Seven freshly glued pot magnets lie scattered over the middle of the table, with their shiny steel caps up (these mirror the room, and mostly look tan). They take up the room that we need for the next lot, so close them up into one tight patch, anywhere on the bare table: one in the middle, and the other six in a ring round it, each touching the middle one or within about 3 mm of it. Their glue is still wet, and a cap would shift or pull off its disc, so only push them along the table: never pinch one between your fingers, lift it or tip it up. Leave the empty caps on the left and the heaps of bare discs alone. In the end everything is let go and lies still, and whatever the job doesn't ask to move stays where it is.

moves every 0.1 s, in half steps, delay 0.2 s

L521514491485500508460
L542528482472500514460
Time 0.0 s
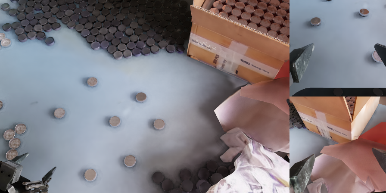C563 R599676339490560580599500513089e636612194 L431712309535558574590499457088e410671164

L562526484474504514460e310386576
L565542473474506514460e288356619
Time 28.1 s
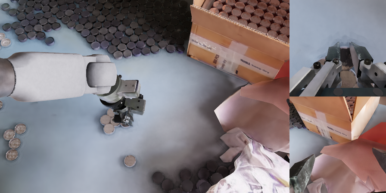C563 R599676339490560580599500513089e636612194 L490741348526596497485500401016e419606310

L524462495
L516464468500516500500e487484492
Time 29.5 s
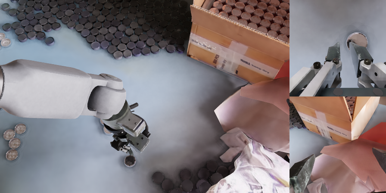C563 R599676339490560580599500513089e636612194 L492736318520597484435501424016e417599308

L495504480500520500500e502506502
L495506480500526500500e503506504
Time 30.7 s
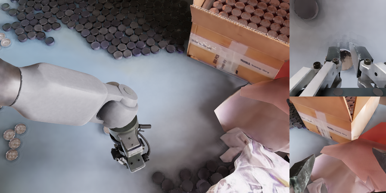C563 R599676339490560580599500513089e636612194 L491738309510597476408500462016e423600310

hold
hold
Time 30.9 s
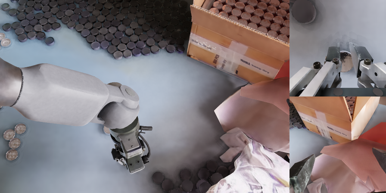C563 R599676339490560580599500513089e636612194 L491738308510597476407500463016e423600310

L498516502
L499530506498498500500
L496524515
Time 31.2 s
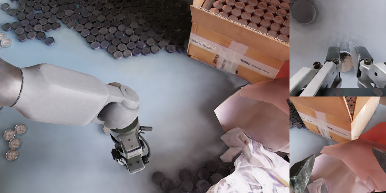C563 R599676339490560580599500513089e636612194 L491739308509597476407500463016e423601310

L491510523
L487502538
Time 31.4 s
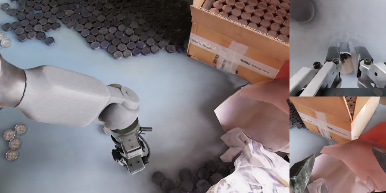C563 R599676339490560580599500513089e636612194 L491742309510596475407500463016e424603311

L482502547
L479502555
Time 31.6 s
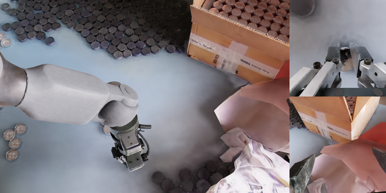C563 R599676339490560580599500513089e636612194 L490741312510596475407500463016e424603311

L479502555e484518500
L479502553e482522500
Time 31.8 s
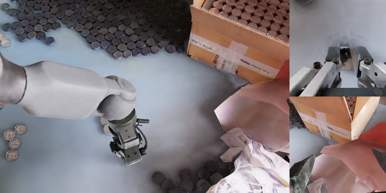C563 R599676339490560580599500513089e636612194 L489741317510596475407500463016e423604311

L484502548
L486500546
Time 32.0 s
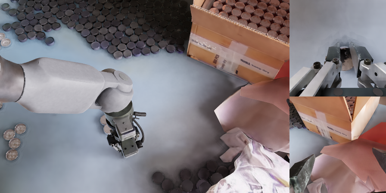C563 R599676339490560580599500513089e636612194 L486742322509596475407499463016e422606311

L485500542
L487500538
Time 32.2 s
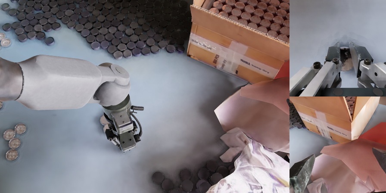C563 R599676339490560580599500513089e636612194 L485742326510596475407500463016e421607311

L488502532
L492502519
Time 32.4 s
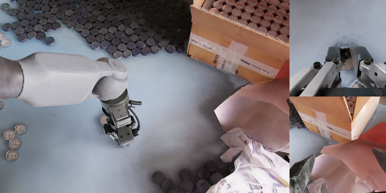C563 R599676339490560580599500513089e636612194 L483742330510596475407500463016e421607311

L496500515
L496500513
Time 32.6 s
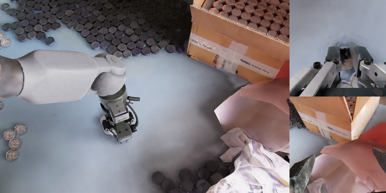C563 R599676339490560580599500513089e636612194 L483742332510597476407500462016e421608311

L494500515e492512499
L496502513e492512499
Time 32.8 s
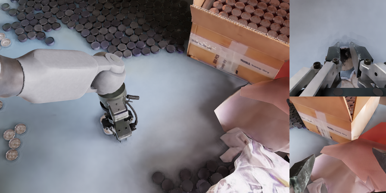C563 R599676339490560580599500513089e636612194 L482742333510597476407500462016e421608311

L496502513
L495500511
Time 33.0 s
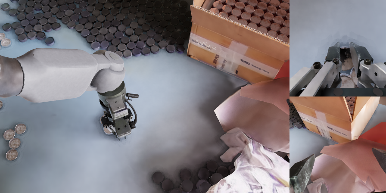C563 R599676339490560580599500513089e636612194 L482742334510596476407500462016e421609311

L497500508
L497500508
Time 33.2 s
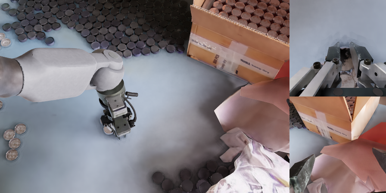C563 R599676339490560580599500513089e636612194 L481742335510596476407500462016e420610311

L497500506
hold
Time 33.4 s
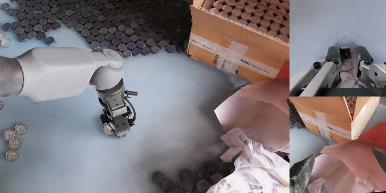C563 R599676339490560580599500513089e636612194 L481742336510597476407500462016e420610311

hold
hold
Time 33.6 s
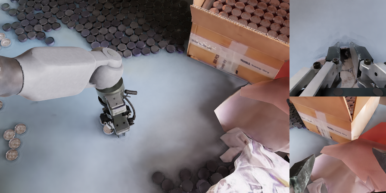C563 R599676339490560580599500513089e636612194 L481742336510597476407500462016e420610311

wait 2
L501500496
L505498491
L508480483
L511460478
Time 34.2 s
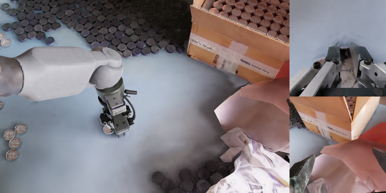C563 R599676339490560580599500513089e636612194 L481742336509597476407499462016e420609311

L507440489502500500540
L500432502502500500540
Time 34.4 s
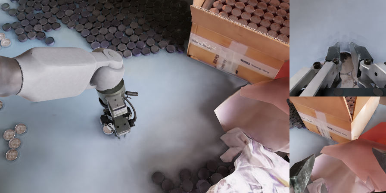C563 R599676339490560580599500513089e636612194 L482738334509597476407499462016e420607310

L496428515500500500540e472476484
L495428521500500498540e472482486
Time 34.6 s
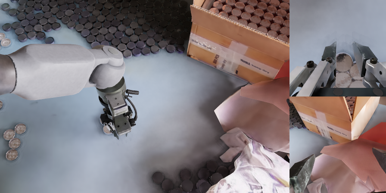C563 R599676339490560580599500513089e636612194 L482732334509597476408499462043e418604309

L497438525502500498533
L493448527502500500522
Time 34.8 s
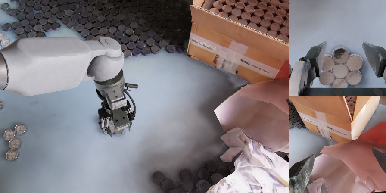C563 R599676339490560580599500513089e636612194 L481725335509596475407499462066e415601308

L495464521502500500509
L496476517
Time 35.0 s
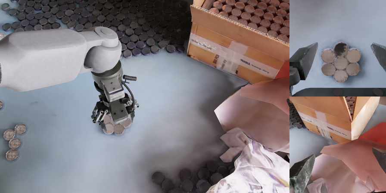C563 R599676339490560580599500513089e636612194 L480720337509597475407499463086e414599307

L499488506e490504497
L501496504e492508499
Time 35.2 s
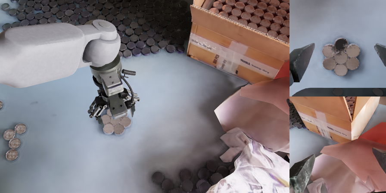C563 R599676339490560580599500513089e636612194 L480717339509597476407499463088e414599306

hold
hold
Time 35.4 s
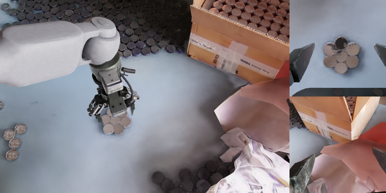C563 R599676339490560580599500513089e636612194 L480717339509597476407499463088e413599306

hold
hold
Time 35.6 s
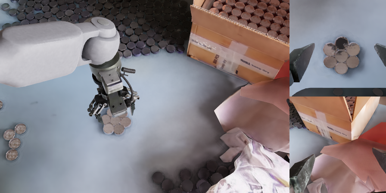C563 R599676339490560580599500513089e636612194 L480717339509597476407499462088e413599306

hold
hold
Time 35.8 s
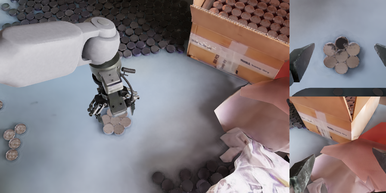C563 R599676339490560580599500513089e636612194 L480717339509597476407500463088e413599306

hold
hold
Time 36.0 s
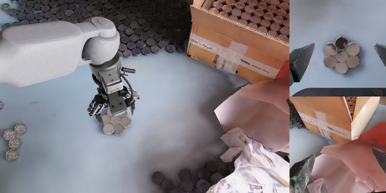C563 R599676339490560580599500513089e636612194 L480717339509597476407500462088e413599306

hold
hold
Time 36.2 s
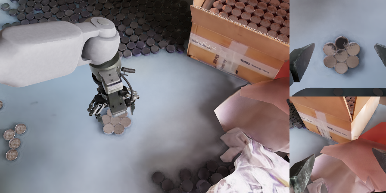C563 R599676339490560580599500513089e636612194 L480717339509597476407500462088e413599306

hold
hold
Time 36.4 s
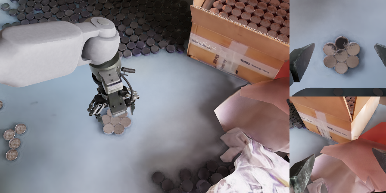C563 R599676339490560580599500513089e636612194 L480717339509597476407500462088e413599306

hold
hold
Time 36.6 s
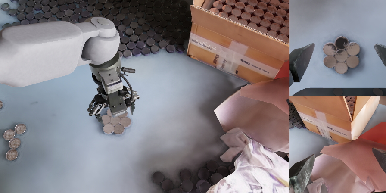C563 R599676339490560580599500513089e636612194 L480717339509597476407500462088e413599306

done
